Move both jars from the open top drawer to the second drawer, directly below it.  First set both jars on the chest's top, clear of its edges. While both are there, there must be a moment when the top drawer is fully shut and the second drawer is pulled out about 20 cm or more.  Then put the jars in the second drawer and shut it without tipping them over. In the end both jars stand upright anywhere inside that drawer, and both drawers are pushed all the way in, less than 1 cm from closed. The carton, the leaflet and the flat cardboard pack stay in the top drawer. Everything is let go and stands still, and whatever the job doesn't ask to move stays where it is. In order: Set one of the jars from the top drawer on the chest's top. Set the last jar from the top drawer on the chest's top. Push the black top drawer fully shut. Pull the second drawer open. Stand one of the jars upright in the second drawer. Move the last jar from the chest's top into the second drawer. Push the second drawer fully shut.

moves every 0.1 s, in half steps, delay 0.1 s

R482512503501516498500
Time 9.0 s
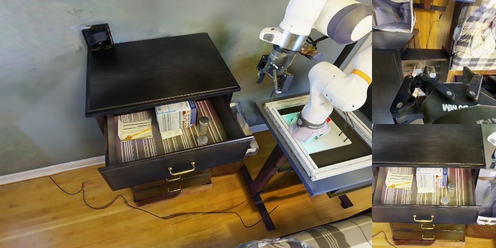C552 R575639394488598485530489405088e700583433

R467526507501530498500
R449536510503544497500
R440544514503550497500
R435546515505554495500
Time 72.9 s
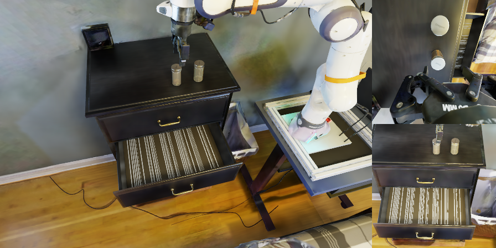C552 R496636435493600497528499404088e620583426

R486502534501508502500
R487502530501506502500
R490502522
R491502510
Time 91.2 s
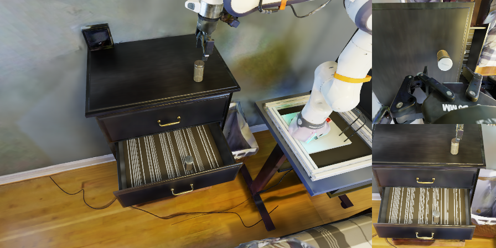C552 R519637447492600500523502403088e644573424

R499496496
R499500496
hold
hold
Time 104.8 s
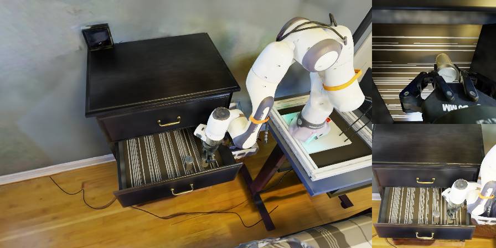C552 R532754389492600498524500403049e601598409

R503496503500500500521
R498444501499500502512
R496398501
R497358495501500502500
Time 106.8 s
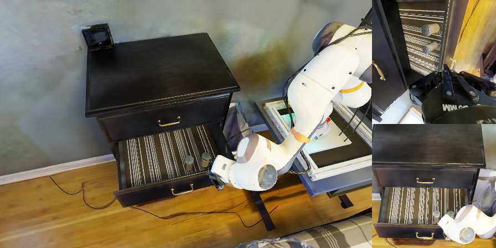C552 R527720349461581544524555420000e621593383

R473568469532498518500
R477548479525500513500
R478538490521500512500
R479524500520502512500
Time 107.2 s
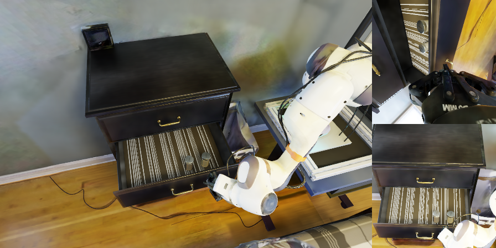C552 R526731346456573552522565427000e618601373

R481518507520502510500
R485514508518502509500
R488510505516500509500
R491506502512500508500
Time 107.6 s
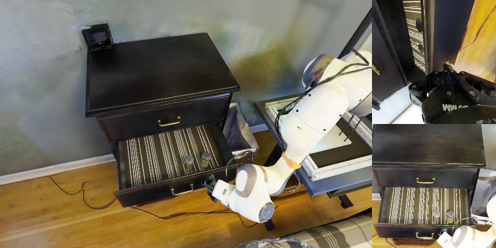C552 R523737348452567557519571432000e616608369

R494504500513500506500
R494502500513502506500
R494500500513502506500
R494500500510502507500
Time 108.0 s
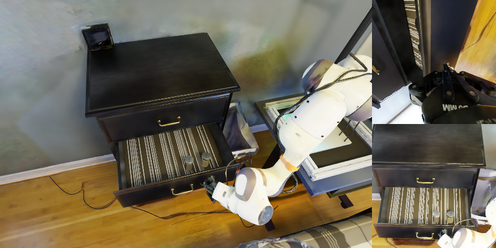C552 R523739349451564559518574435000e616611367

R494496498509502505500
R497492497507502504500
R497486495507502504500
R497484495507502504500
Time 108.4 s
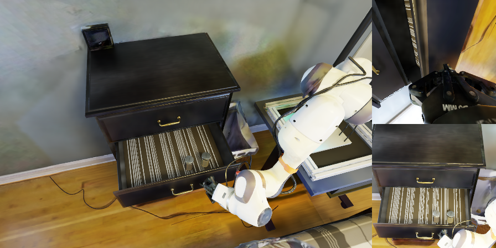C552 R523741349450563560517575436000e616612365

R497482495508502502500
R497484495506502502500
R500488494
R501494496
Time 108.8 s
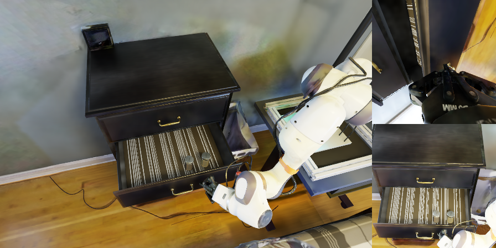C552 R522739349449561561516576437000e616612365

hold
hold
hold
hold
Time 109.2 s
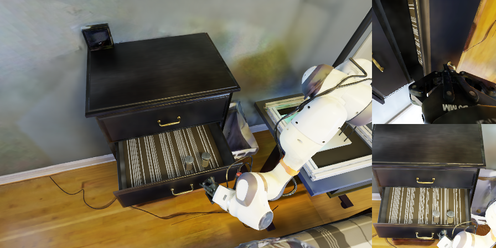C552 R522739348449560562515577438000e616613365

hold
hold
hold
hold
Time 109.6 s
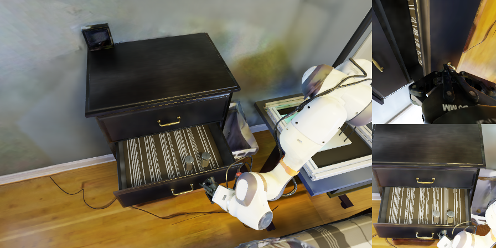C552 R522739349449560562516577438000e616613365

hold
hold
R497500512
R493500523
R492500535
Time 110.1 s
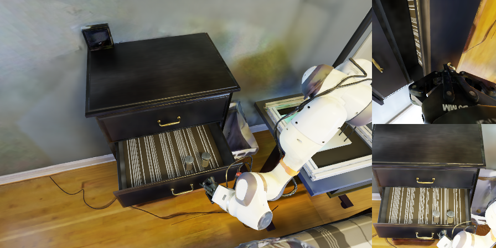C552 R522739349450560562515577438000e616613365

R492502541
R491504552
R491504560
R486500579498494499500
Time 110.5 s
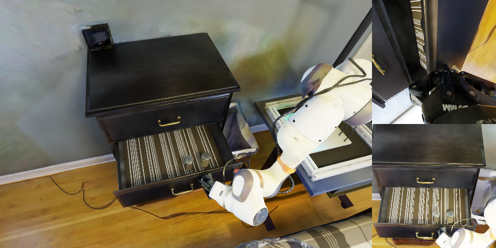C552 R520739354451560563514577438000e615613365

R481498603
R484496599
R484494608
R484494608
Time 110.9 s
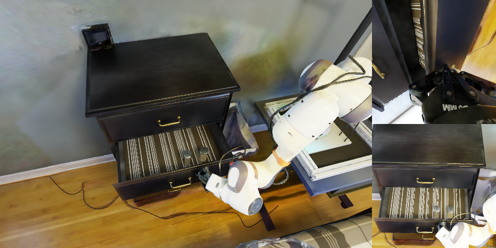C552 R517740363450559563516578440000e614611368

R489494597495498503500
R488494601493498502500
R489494603493498502500
R491494595493498502500
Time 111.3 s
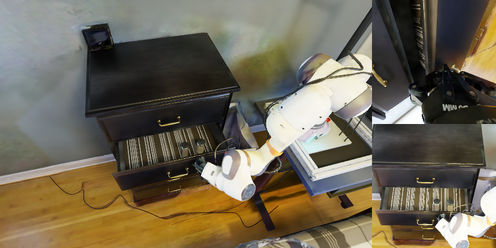C552 R514740376450559563516578440000e612609371

R490494599
R489494603
R492494593
R493494598
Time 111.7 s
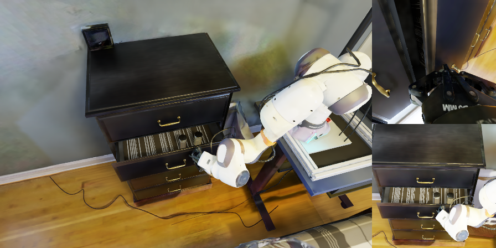C552 R510740388450559563516578439000e610608375

R492494602
R494494592
R494494588
R496494580
